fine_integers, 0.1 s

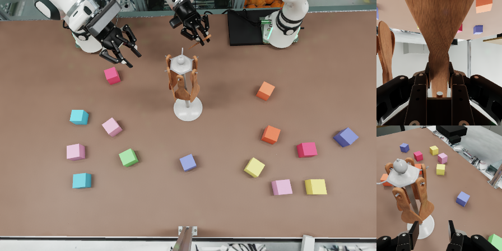R 390 -162 419, 39 60 -70, 86 -52 4, 49. L 216 92 290, 76 54 -36, -58 82 2, 27. Camera 849 48 1079, -31 -3 -95, 0 100 -3
39038,-16163,41913,-22661,-13023,-9758,4859,21630,9246,28982,-5848,18747,4246,2657

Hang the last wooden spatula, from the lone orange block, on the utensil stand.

39087,-16020,41890,-22688,-13050,-9764,4792,23148,5292,32677,-3282,17866,2655,25
